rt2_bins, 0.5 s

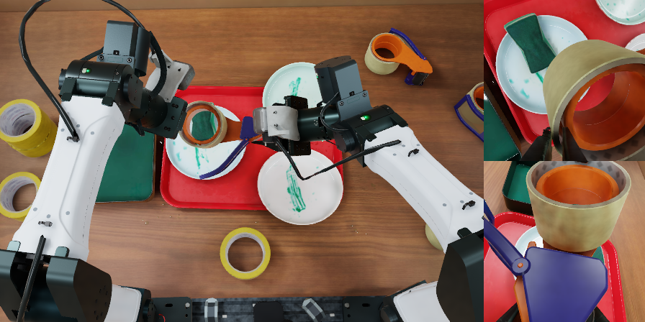R 326 16 196, 14 82 -55, 95 6 32, 37. L 336 164 222, 22 -29 -93, -40 -90 19, 8. Camera 27 36 890, 33 1 -94, 0 -100 -2

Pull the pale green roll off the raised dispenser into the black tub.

0 123 136 133 134 128 136 255 128 120 129 134 123 160 255
